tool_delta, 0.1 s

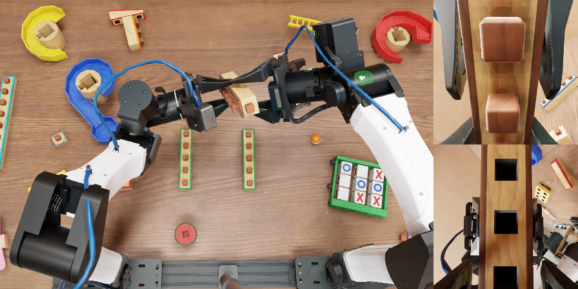R 56 610 294, -90 43 6, 27 67 -69, 51. L 41 638 315, 96 -6 26, 23 66 -71, 32. Camera 910, 2 95 31, 100 -2 0

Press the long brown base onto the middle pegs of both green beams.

R500499478500500499500 L503499500501501501468
